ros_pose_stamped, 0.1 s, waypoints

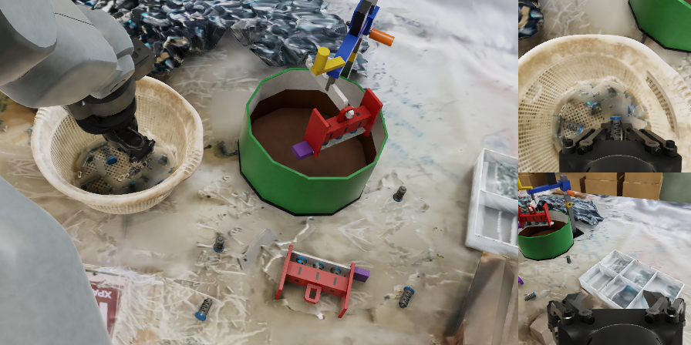R 293 -464 217, 75 29 -59, 35 -94 -1, 89. L 558 216 52, 16 -20 -97, -75 -66 1, 14. Camera 9 197 851, 55 -17 -82, -9 -99 14
right_pose: {position: {x: 0.2934, y: -0.4636, z: 0.2175}, orientation: {x: -0.878, y: -0.156, z: -0.444, w: 0.085}}
right_gripper: {position: 0.0894}
left_pose: {position: {x: 0.5583, y: 0.2161, z: 0.0523}, orientation: {x: 0.903, y: -0.410, z: 0.115, w: 0.056}}
left_gripper: {position: 0.0139}

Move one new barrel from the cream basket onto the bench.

left_pose: {position: {x: 0.5575, y: 0.2172, z: 0.0631}, orientation: {x: 0.902, y: -0.412, z: 0.115, w: 0.052}}
left_gripper: {position: 0.0000}
